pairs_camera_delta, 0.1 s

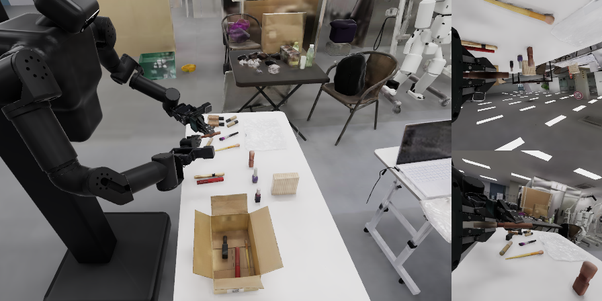R -128 -52 1182, 26 -42 87, 15 91 40, 13. L -70 -81 1215, 69 55 -48, 1 -67 -75, 14. Camera 860, 0 -77 -64

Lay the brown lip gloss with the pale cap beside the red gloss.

R: position x=-2 y=+0 z=+2 rotation rx=+0.0 ry=-0.5 rz=-0.1 grip=-13 | L: position x=+1 y=+0 z=+2 rotation rx=+0.5 ry=-0.2 rz=-0.4 grip=-14
